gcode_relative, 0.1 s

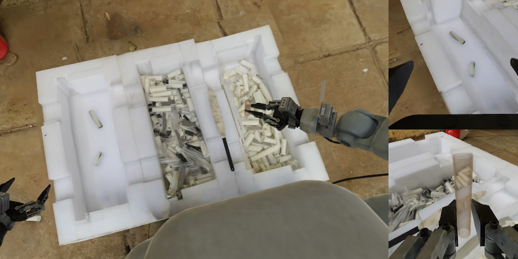R 373 -200 321, 52 76 -39, 83 -55 4, 17. L 294 447 362, 73 -32 -61, -40 -92 1, 101. Camera 107 37 1185, 27 -6 -96, -23 -97 0

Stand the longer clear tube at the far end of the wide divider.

T1 G91 G1 X6.2 Y27.6 Z-0.2 A1.2 B-0.5 C1.4 S0.0
